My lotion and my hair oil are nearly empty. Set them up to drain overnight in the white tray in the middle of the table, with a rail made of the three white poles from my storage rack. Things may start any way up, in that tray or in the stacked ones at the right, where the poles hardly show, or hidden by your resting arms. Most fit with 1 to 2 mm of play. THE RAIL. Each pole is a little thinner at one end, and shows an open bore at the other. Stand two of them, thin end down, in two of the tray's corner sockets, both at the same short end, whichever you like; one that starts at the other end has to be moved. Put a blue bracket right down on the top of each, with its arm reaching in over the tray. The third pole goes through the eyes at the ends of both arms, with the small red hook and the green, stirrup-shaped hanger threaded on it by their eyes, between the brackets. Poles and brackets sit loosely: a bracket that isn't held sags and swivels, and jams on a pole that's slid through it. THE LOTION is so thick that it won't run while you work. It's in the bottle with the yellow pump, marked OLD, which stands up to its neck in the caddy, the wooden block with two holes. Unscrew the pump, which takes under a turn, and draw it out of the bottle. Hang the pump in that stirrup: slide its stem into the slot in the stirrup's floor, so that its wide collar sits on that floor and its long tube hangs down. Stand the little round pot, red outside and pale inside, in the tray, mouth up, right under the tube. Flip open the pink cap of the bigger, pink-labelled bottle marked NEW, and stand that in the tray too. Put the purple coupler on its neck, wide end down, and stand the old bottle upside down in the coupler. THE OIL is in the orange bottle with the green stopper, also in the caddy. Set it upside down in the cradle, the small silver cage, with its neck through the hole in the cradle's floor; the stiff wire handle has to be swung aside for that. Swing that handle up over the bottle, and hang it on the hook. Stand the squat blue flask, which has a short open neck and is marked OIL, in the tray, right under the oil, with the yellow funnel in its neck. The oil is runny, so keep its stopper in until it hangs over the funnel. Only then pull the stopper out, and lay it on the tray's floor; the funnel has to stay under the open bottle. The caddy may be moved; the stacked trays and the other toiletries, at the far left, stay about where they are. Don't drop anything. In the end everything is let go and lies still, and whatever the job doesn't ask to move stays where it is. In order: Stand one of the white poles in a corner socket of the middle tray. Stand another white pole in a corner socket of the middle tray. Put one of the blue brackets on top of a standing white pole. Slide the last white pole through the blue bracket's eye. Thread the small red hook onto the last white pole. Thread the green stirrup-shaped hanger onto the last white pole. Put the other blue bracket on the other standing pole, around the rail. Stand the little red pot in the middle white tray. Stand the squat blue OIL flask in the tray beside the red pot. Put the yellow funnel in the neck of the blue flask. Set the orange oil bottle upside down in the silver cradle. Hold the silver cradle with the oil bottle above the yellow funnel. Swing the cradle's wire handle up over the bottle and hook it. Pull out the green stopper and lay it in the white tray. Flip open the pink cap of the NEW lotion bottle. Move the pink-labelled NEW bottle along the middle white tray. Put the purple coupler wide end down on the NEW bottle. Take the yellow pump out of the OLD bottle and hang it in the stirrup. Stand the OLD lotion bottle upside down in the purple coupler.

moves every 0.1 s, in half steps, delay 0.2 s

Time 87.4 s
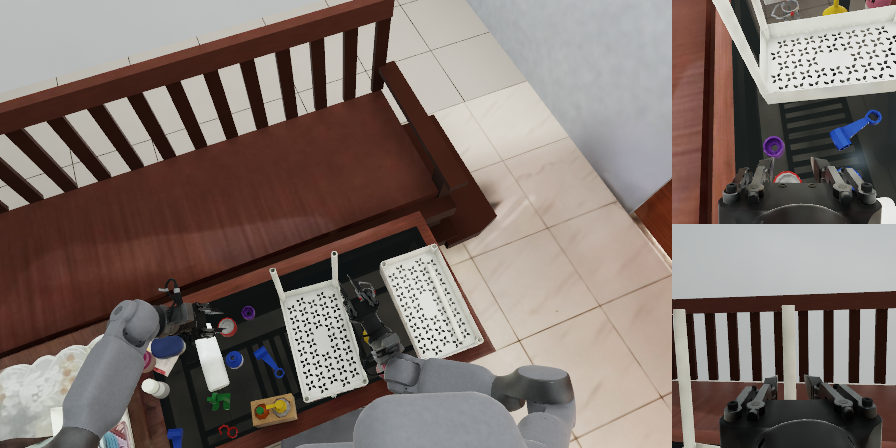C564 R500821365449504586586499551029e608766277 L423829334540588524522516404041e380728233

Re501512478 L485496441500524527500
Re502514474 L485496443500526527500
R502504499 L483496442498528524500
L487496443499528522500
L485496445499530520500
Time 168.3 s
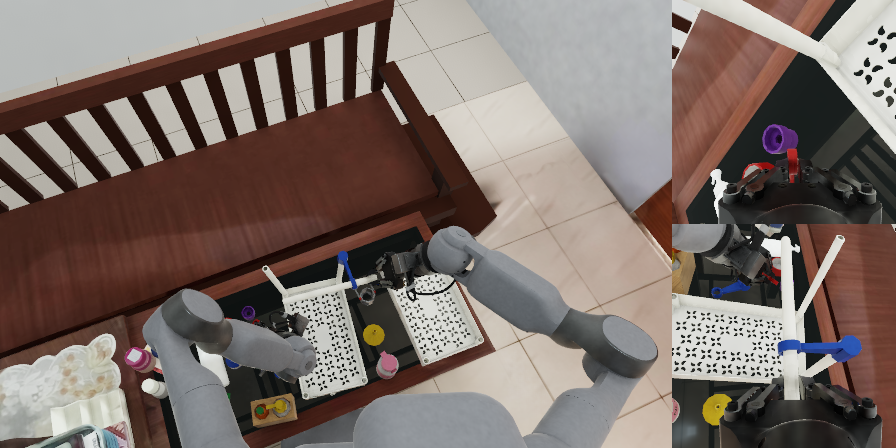C564 R517802356448585509473474593016e626729292 L438859344453575546573563473009e424724306

L495510505499506504492e513500507
L497504503
hold
hold
hold
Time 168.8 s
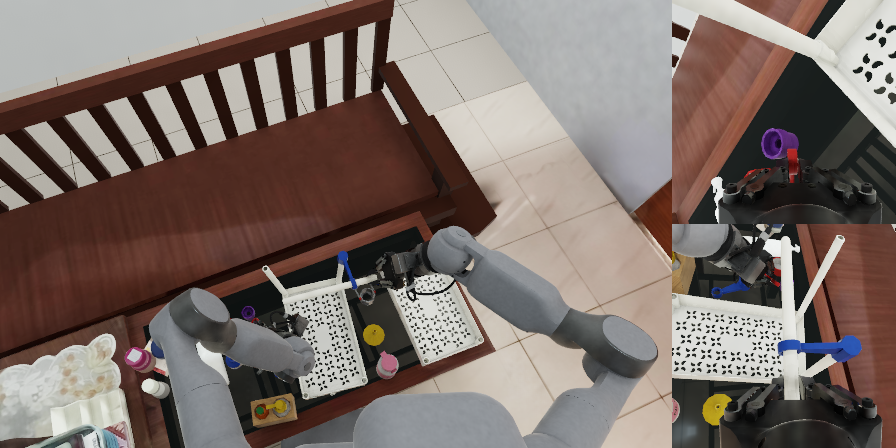C564 R517802356448585509473474593016e626729292 L437861345452574548570565470009e427726307

L500514500
L500528500
L499532498
L499528498
L500516498500500500514
L500506500500500498513
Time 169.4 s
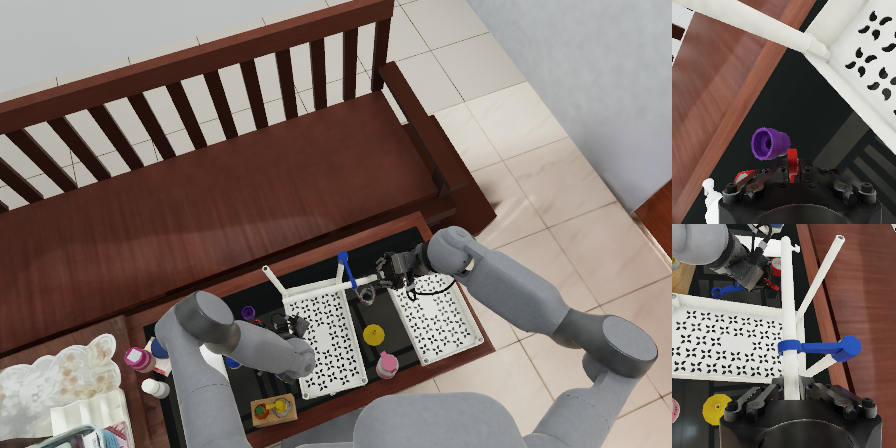C564 R517802356448585509473474593016e626729292 L437866345453574548570565470009e428729307

L500502500500500498510
hold
hold
hold
hold
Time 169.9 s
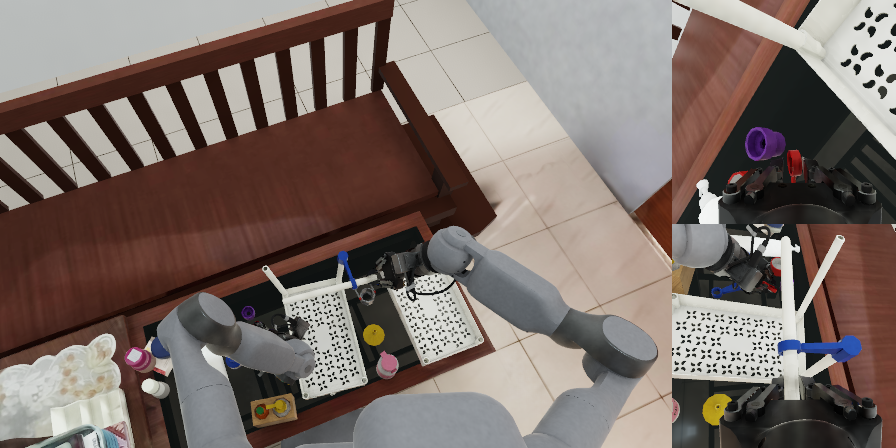C564 R517802356448585509473474593016e626729292 L437867345453574548570564470020e429729307

L506488491
L514476485
L529458474
L537446466
L530466476
L514490491
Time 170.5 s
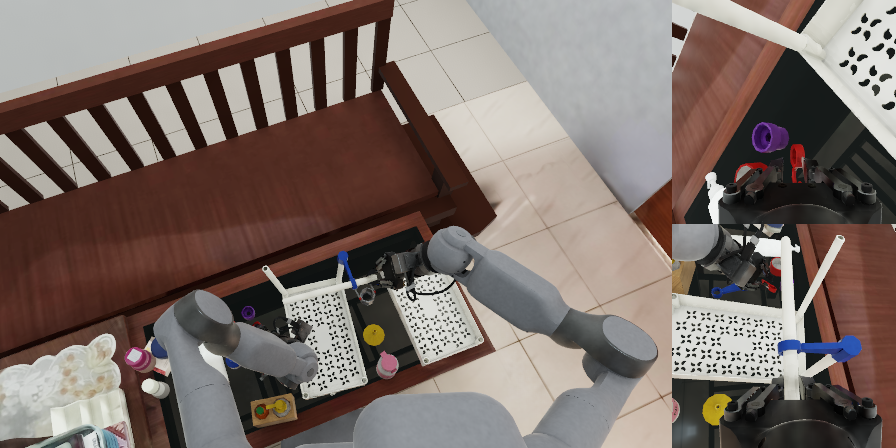C564 R517802356448585509473474593016e626729292 L441859340452574548570565470020e428727307

hold
hold
hold
L498498500503494486526
L495498497505488472526
L489498495504486468517
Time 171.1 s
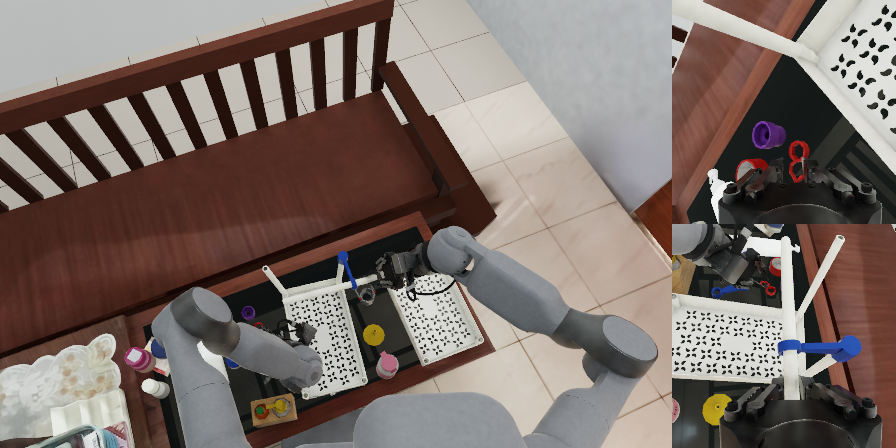C564 R517802356448585509473474593016e626729292 L443858339454575548572563470024e426724307

L493496496504488468505
L495496497504488468500
L493496494504488468500
L493496496506488468500
L491496496506486468500
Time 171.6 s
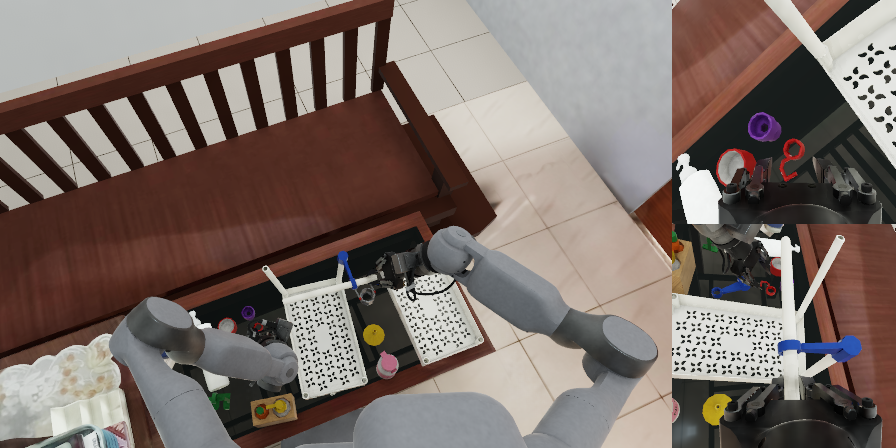C564 R517802356448585509473474593016e626729292 L442858338472584546590540482045e410718299

L491496494504486468500e437492437
L493496496504488468500e440494434
L491500494504486468500
L491500494504486468500
L491500496502492482500
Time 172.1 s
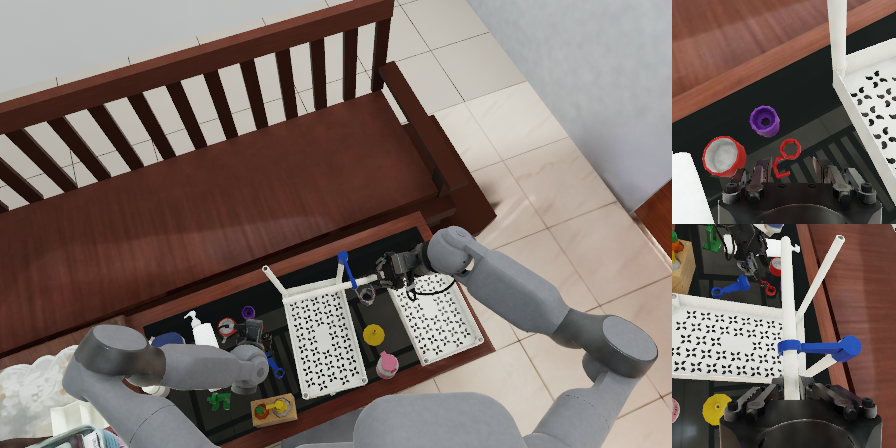C564 R517802356448585509473474593016e626729292 L441856338495587548600508495045e395715285

L490502498
hold
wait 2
L502520511
L499536520
L495532519
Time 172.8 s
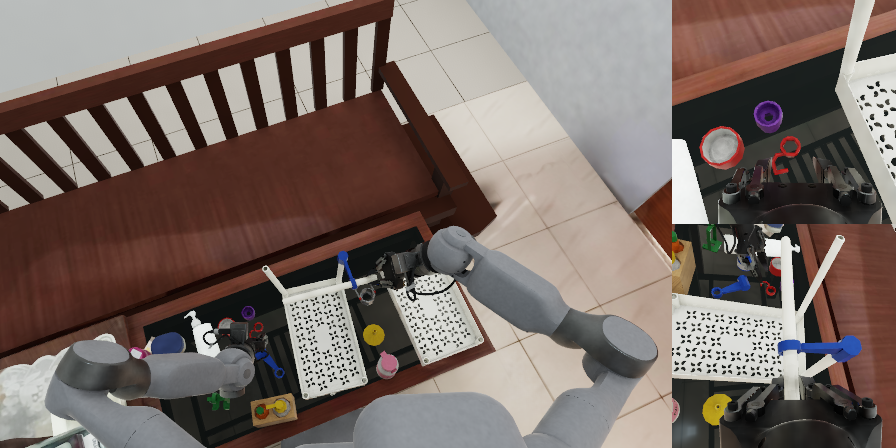C564 R517802356448585509473474593016e626729292 L440857337501587549600500499046e391715279

L494526515
L497524514
L497522512
L498518510
L498514508
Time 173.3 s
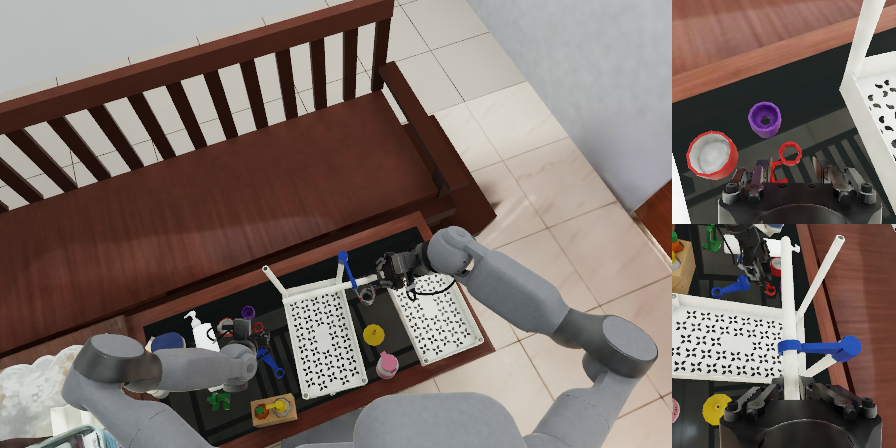C564 R517802356448585509473474593016e626729292 L440864342501587549600500498046e395720283

L498512508
L498514508
L498514508
L499510506
L497506503500498500460
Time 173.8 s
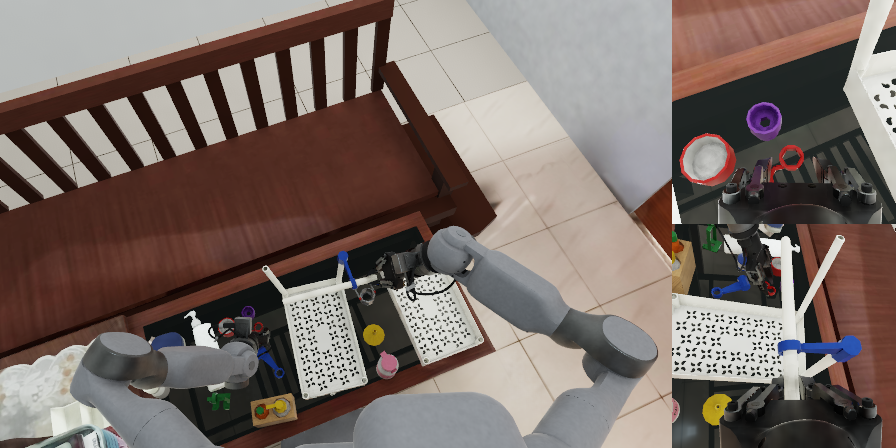C564 R517802356448585509473474593016e626729292 L440867343501587549600500498046e397722284

L500504502500498500460
L500502500500500500466
L500500500500500500474
L499502498500500500474
L499502498500500500474
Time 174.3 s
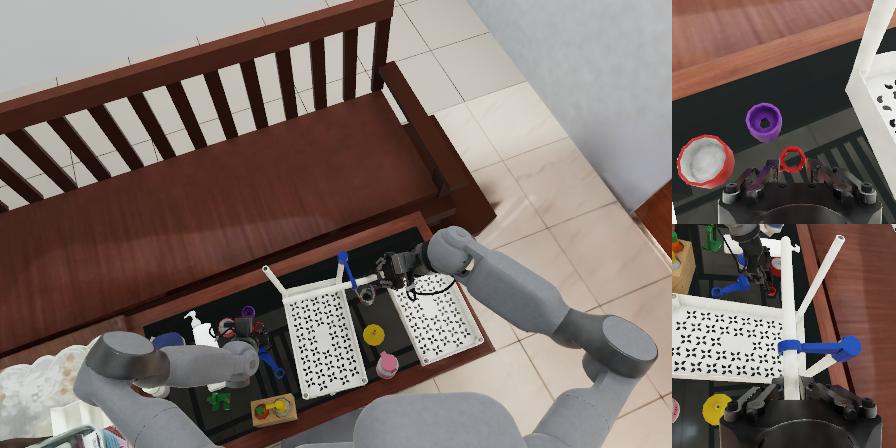C564 R517802356448585509473474593016e626729292 L440868344501587550600500499027e396721283

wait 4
L500472498500500498490
L502444499501500494490
L511434505507500481490
L521440505509500471490
L514448501509498469490
L519446505512498468490
L517448504512496466490e466492436
